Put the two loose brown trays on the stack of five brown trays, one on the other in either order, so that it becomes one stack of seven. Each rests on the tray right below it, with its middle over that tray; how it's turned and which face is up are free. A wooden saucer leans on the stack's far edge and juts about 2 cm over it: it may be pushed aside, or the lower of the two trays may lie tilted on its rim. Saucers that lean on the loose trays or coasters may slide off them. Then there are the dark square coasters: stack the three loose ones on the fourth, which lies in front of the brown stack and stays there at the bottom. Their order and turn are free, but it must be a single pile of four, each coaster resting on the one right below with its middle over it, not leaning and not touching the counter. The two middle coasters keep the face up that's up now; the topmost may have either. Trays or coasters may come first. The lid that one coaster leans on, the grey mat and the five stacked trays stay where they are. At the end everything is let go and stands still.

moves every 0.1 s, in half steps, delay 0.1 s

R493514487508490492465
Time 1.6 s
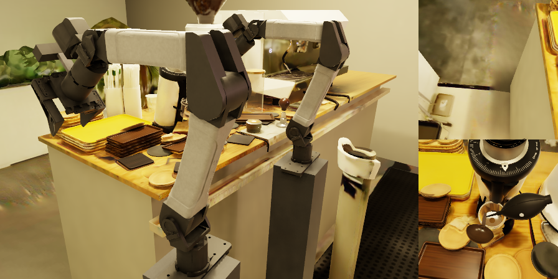C521 R507566558436564544557501582074 L418566432437564544558501582075

R487530474519482485465
R480544464525474477478
R484558461530470472500
R490562468531472467507
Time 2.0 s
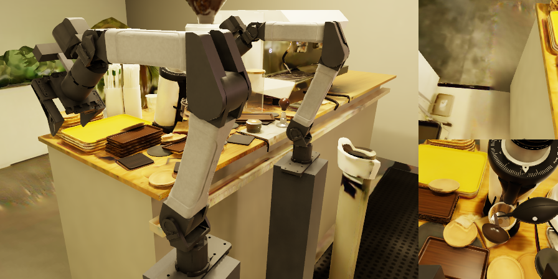C521 R503568553435563542548492587037 L418566432437564544558501582075

R489560474535474468500
R489558474535474468500
R487562474535472468500
R488566476535472466500
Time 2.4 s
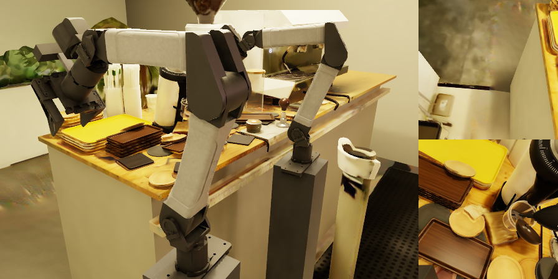C521 R500575546436565541531474591038 L418566432437564544558501582075

R487568474537472466500
R487566474537472466500
R487566474537472466500
R489562474537472466500
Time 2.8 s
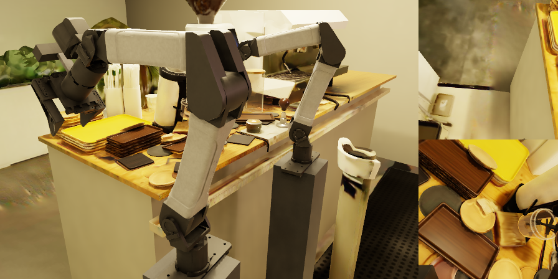C521 R497582540438567541511457589038 L418566432437564544558501582075

R489564474537472468500
R489562474537472468500
R489562474539472467500
R489560474539472467500
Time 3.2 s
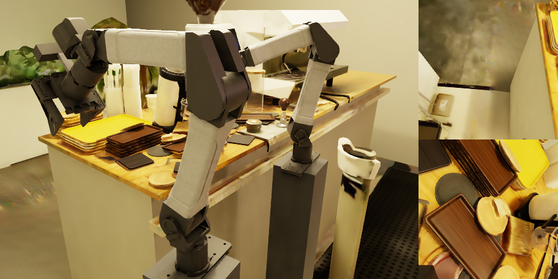C521 R493590534441569542491443582038 L418566432437564544558501582075

R491562473539472467500
R498546486528480474500
R501544489527482476500
R499538490526482479500
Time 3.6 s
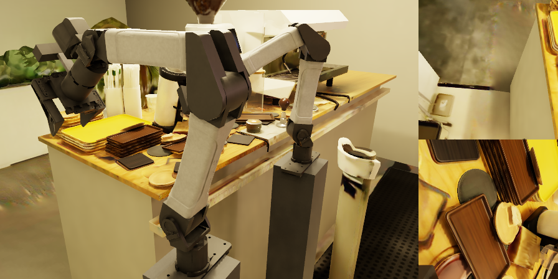C521 R490596529443570543473434570038 L418566432437564544558501582075

R498542486525482477500
R503540489520486480500
R509538494518488481500
R509532496516490483500
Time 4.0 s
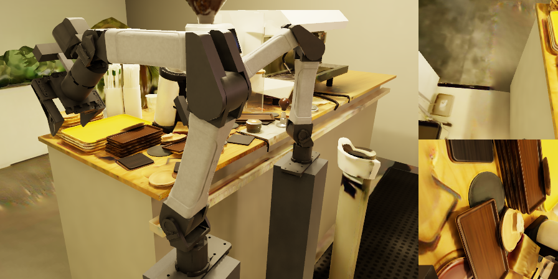C521 R488599527444570545463431562038 L418566432437564544558501582075

R507534494516490483500
R508536492516490481500
R508536492516490483500
R508534492516488483500
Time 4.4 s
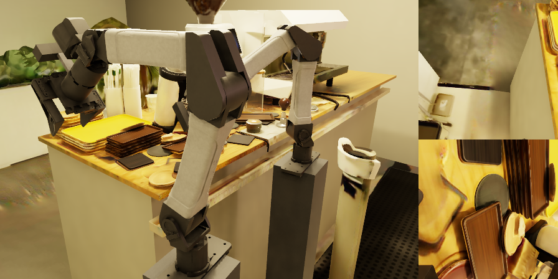C521 R487601525445570546457429556038 L418566432437564544558501582075

R509530496515490486500
R511526501511494487500
R513524503509498487500
R514524505508498490500
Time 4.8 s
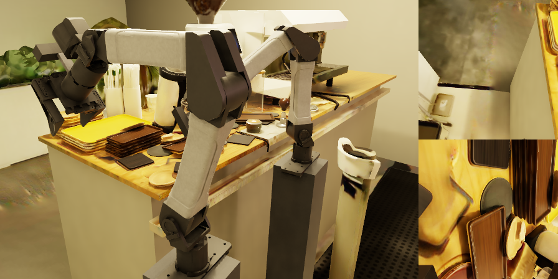C521 R486602524444569546454428552038 L418566432437564544558501582075

R513522503508498490500
R513520503508498490500
R513520503506498490500
R511516501504500493500
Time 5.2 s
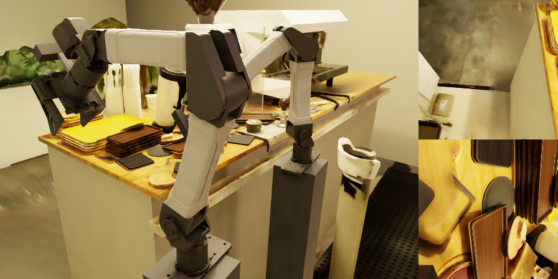C521 R487604524446570547452428550038 L418566432437564544558501582075

R509508502
hold
hold
hold
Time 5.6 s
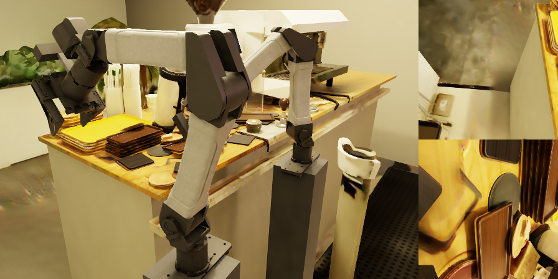C521 R488605524447570548450429549038 L418566432437564544558501582075

hold
R480520501498498507500
R458540505495498512500
R458540505495498512500
R468548512497496505500
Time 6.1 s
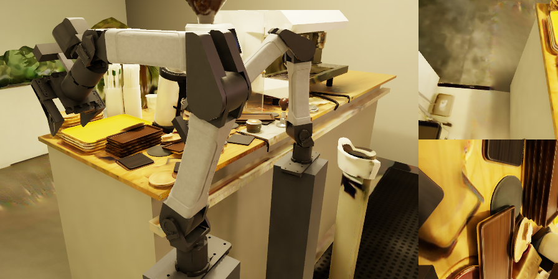C521 R486609524446569548450428548038 L418566432437564544558501582075

R480544520497496503500
R485548522498496499500
R488536516
R477514508497496503500
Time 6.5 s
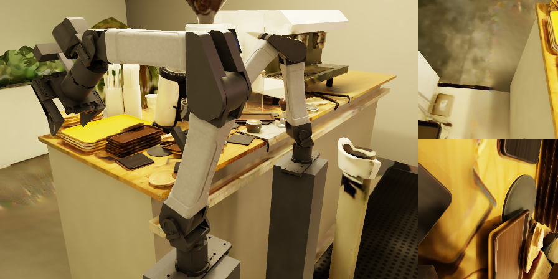C521 R485616527448570549448429547038 L418566432437564544558501582075

R468494502494498510500
R461490508495498512500
R460492512494498510500
R462492512494498508500
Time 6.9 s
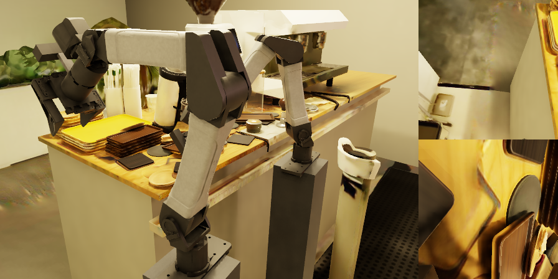C521 R484618528447570549448428546038 L418566432437564544558501582075

R461488510494498508500
R461490508494498508500
R461490510494498508500
R465492507494498508500
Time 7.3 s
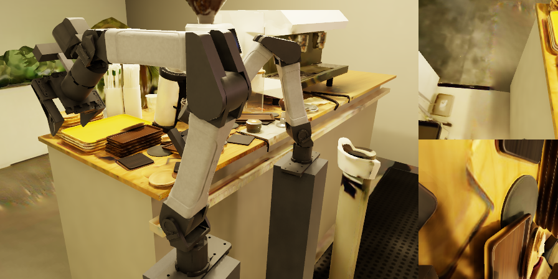C521 R482618530447570549448428547038 L418566432437564544558501582075

R475494507495498505500
R481498505495498503500
R482498503
R482498503
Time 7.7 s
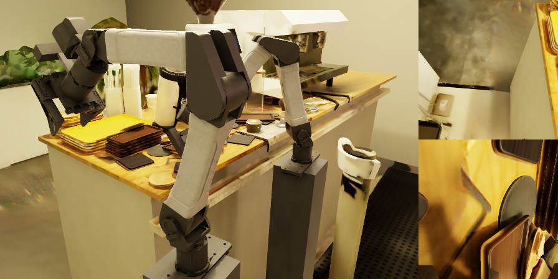C521 R481618531447570548448428547038 L418566432437564544558501582075

R482498503
R482498501495498503500
R482498501495498503500
R484498500
R488498501
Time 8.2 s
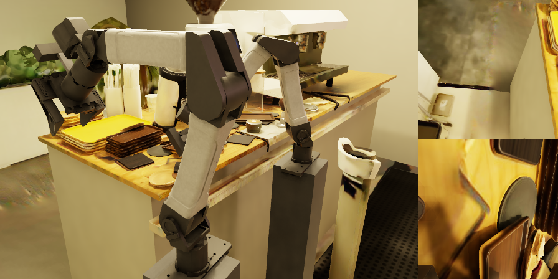C521 R480618531447570547448429547038 L418566432437564544558501582075

R492498500
R496498499
hold
hold
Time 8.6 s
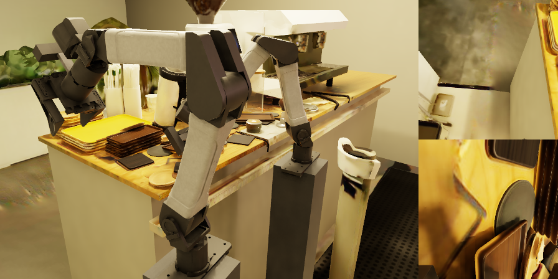C521 R479618531446570546448429548038 L418566432437564544558501582075

hold
R500498500501502502462
R500498500501502502462
R500498500501502502475
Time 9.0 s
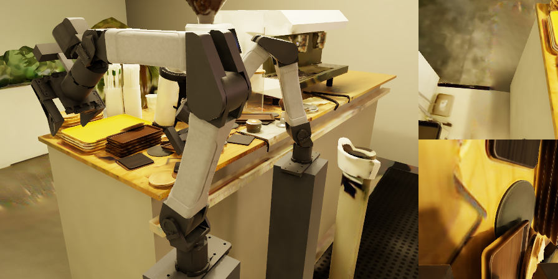C521 R479618531446570547449428548023 L418566432437564544558501582075

R507506496499500496481
R513500495501498496482
R514488496504498499482
R512466499507498504482
